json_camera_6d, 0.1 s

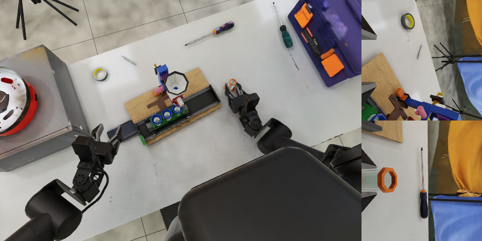R 220 -153 909, -34 -84 42, 94 -34 6, 28. L -242 30 710, 11 -73 68, 99 12 -2, 57. Camera 893, 0 -19 -98
{"right": {"position": [0.220, -0.153, 0.909], "rotation": [-0.092, -0.419, -0.903, 0.937, -0.343, 0.063], "gripper": 0.028}, "left": {"position": [-0.242, 0.030, 0.710], "rotation": [0.063, -0.675, -0.735, 0.992, 0.120, -0.025], "gripper": 0.057}}

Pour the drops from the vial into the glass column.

{"right": {"position": [0.220, -0.153, 0.909], "rotation": [-0.097, -0.422, -0.901, 0.936, -0.346, 0.061], "gripper": 0.000}, "left": {"position": [-0.242, 0.030, 0.710], "rotation": [0.063, -0.675, -0.735, 0.992, 0.120, -0.025], "gripper": 0.058}}
